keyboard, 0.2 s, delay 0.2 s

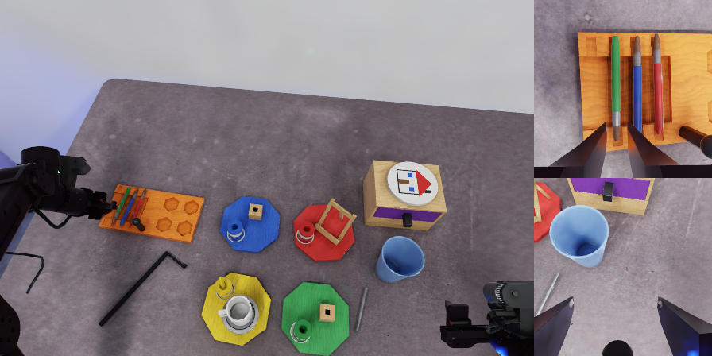R 324 583 103, -1 82 58, 100 0 2, 69. L -385 724 347, 24 93 28, 96 -18 -21, 17. Camera 782, -1 86 51, 100 1 0

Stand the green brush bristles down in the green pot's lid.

L> x1
